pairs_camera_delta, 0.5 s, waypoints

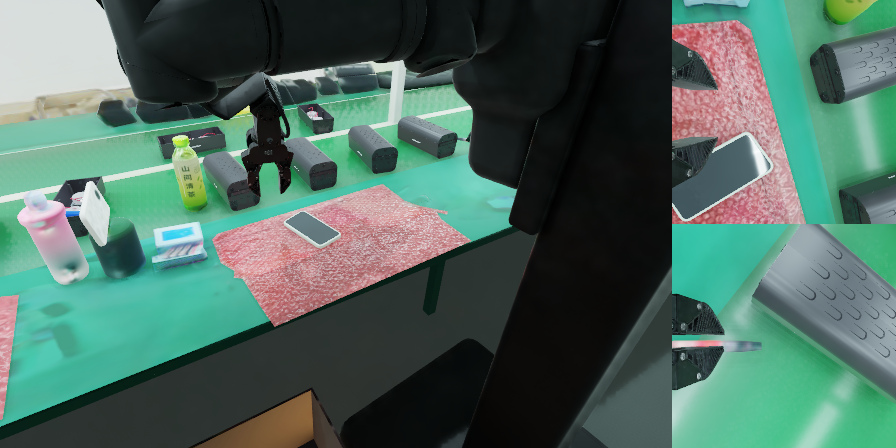R 483 -309 1369, -31 70 64, 42 -51 75, 11. L -149 -80 862, -10 58 81, 97 -14 22, 45. Camera 552, 0 -83 -55

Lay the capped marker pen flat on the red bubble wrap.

R: position x=-5 y=+32 z=-57 rotation rx=-0.2 ry=-0.1 rz=+0.0 grip=-7 | L: position x=+0 y=+0 z=+0 grip=+1
